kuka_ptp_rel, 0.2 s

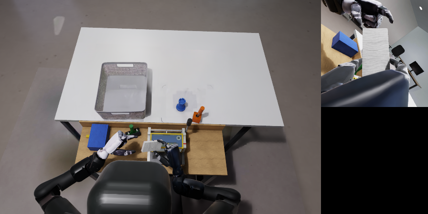R joints -23 -32 73 -22 -14 19 -65, 343 -45 162, 45 89 -1, 57 -28 77, 53, tips -18 87 169, -19 155 180, -22 93 113, -40 97 114, -58 100 109. L joints -25 44 -51 -13 10 -22 33, 335 57 202, -1 -97 -23, 59 -19 78, 71, tips -12 95 158, -13 185 161, 3 107 105, 22 112 108, 41 115 108. Camera 29 -47 1141, 48 -1 -88, 2 -100 2

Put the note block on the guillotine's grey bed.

R: PTP_REL {A1 -0.02, A2 0.00, A3 -0.04, A4 -0.29, A5 -0.07, A6 0.58, A7 0.17}
R: GRIP(4.1)
L: PTP_REL {A1 -1.09, A2 -1.03, A3 -1.27, A4 -1.11, A5 0.92, A6 3.60, A7 -1.59}
L: GRIP(76.9)
